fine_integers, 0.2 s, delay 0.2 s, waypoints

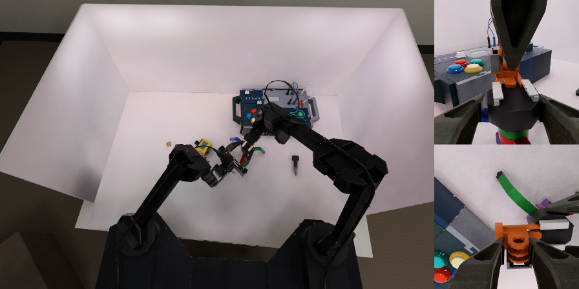R 391 -98 128, 2 3 -100, -79 61 1, 22. L 358 -68 86, 71 -70 3, -70 -71 -3, 54. Camera -13 37 922, 42 2 -91, 4 -100 -1
39063,-9786,12754,-13705,27921,363,2224,35753,-6769,8560,17301,-7369,18055,5371

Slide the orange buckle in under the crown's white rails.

36988,-8073,12754,-13833,27913,385,1072,35719,-6734,8562,17203,-7469,17971,4016
